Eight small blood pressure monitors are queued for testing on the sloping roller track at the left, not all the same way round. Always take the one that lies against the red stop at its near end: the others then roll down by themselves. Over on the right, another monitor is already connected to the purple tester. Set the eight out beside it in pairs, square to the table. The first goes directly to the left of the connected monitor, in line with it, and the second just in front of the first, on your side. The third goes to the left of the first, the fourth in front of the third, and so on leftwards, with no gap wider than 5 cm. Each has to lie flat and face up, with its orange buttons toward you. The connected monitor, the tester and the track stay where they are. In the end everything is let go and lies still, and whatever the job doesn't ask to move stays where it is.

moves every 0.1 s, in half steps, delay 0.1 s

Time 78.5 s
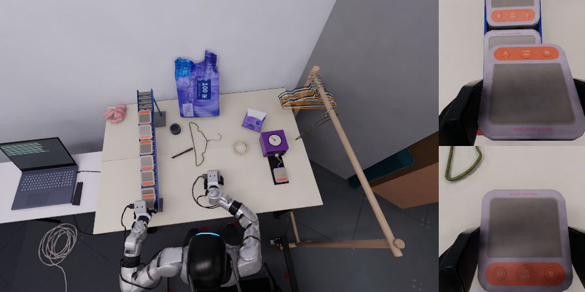C565 R492777333498565576600497505070e531744274 L412760297492559580600502508070e412734217

R612482504502494506490 L593500519500560498490
R610482506502494506490 L581508514500574500490
R613480508502494506490 L571508514502576502490
R617480510502496506490 L567512512502576502490
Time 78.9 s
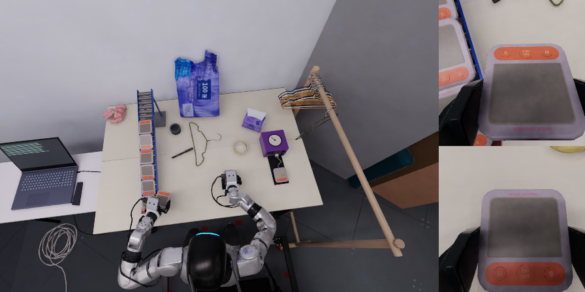C565 R514777333496565575600497508070e549741268 L429760300523560577596500471070e410733222

R619480510502496506490 L567516510502578502490
R623480511504498506490 L567520508502578500490
R631480515506500504490 L564524505502578500490
R625484515506500504490 L564526501502578500490
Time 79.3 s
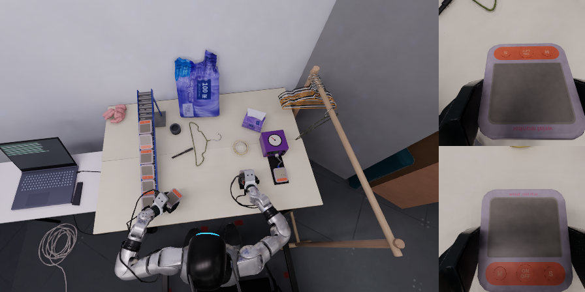C565 R538777333491567574599499512070e561733261 L444763303561558554566500425070e408730234

R619484518506502502490 L562530499500578502490
R597494515506502500490 L562534497498578502490
R581504512506504500490 L560536495496578502490
R553512509506504500490 L564544493496576504490
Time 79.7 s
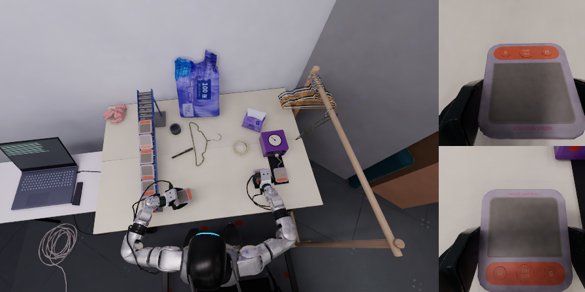C565 R554778334489566574599501514070e564731258 L457767303580557519522501402070e411735249

R536516508506506498490 L568548494498574504490
R518512507506504500490 L556556497498550504490
R518506507506504500490 L540560500498526504490
R516500507504504500490 L516550501500508504490
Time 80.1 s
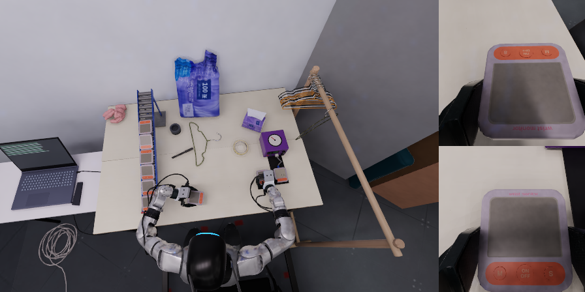C565 R556782334489566574599500514070e563732258 L468775302581558491490499401070e419741261

R514496507 L506534508
R514496507504504498490 L501520512e507496512
R512496507504504498490 L503512510e505494512
R508494506504504500514 L502502508
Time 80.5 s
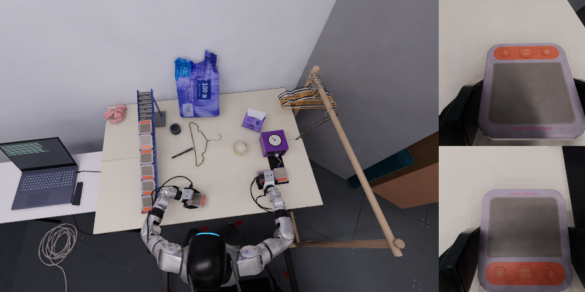C565 R557783335489565575599500514070e563733258 L469783302579560488487498401070e422743262

R504494504502504500514 L505496510504500494490
R504492504502504500510 L503494510504500496514
R508492504 L502492508502498498514
R510492503 L504490508502498496510
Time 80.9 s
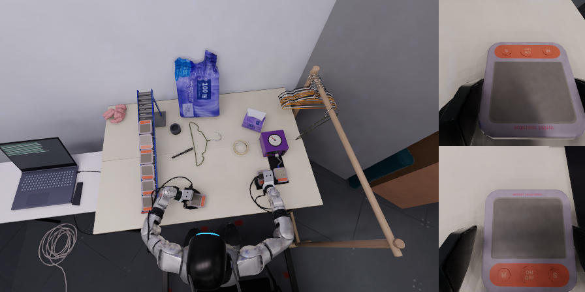C565 R556784335489565575599500514083e563734259 L469784302579560488486498401082e422743263

R510492503 L504490508
R510492503 L500490508
R510490503 L502490508
R510492503 L502490508
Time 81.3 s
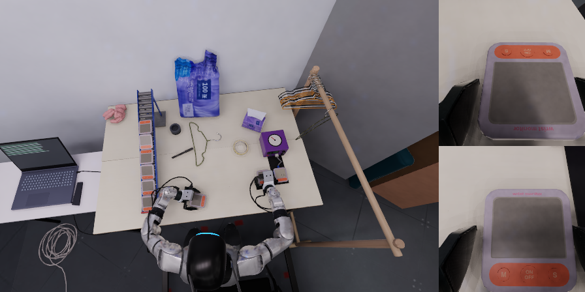C565 R556784335490565575599500514083e563734259 L469784301580559488486498401083e422743263

R508492504 L502492506
R506494502 L500494506
R504496502 L500496504
hold
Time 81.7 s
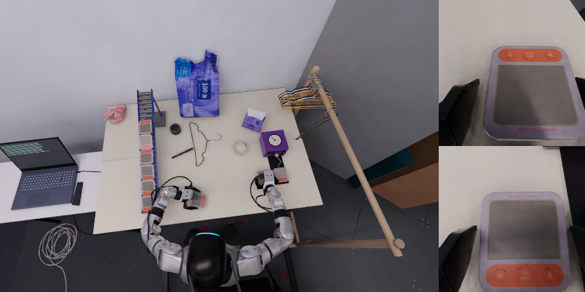C565 R557783335491565576599500512083e563733258 L469783302580558489487499401083e422743263

hold
hold
R500486500 L500482500
R500472500 L500464500
R492452498 L490442497500494500500
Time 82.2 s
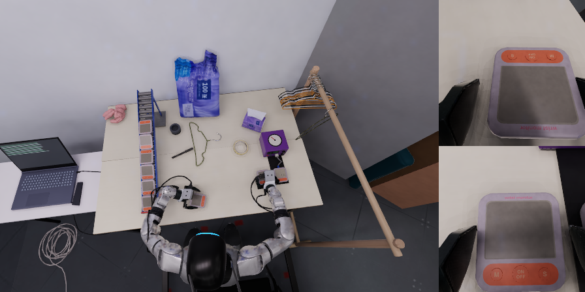C565 R558782335491565576599499512083e563732258 L469782303581558489487500401083e421742262

R484442499 L478428497500488500500
R455452488500494502500 L460434496500460500500
R431468480500490502500 L448446495498436498500
R394484468500472502500 L444456495500422498500
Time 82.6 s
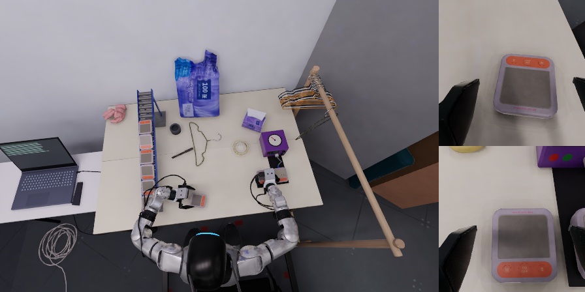C565 R553772334490564576599499514083e566728257 L461771301580560506509498400083e413734254

R374496459500456502500 L448454503504420498500
R361500453500444500500 L448456507506420498500
R361506449500436498500 L444456509506418500500e482426429
R359508447500432498500 L443456511508418500500e490436434
